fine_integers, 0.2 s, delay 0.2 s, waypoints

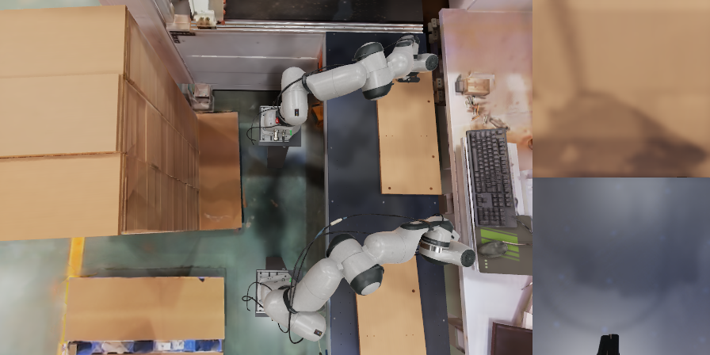R 635 -148 98, -3 20 -98, 100 9 -1, 2. L 643 826 5, -3 48 -87, -100 -1 2, 84. Camera -114 -91 1513, 0 15 -99, 100 2 0
63546,-14823,9800,-20062,-22001,-1990,161,64284,82552,529,-19554,19406,5290,8445

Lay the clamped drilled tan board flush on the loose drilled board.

63554,-14806,9767,-20037,-22038,-2040,222,62693,78409,-1015,-19332,19613,5019,8384
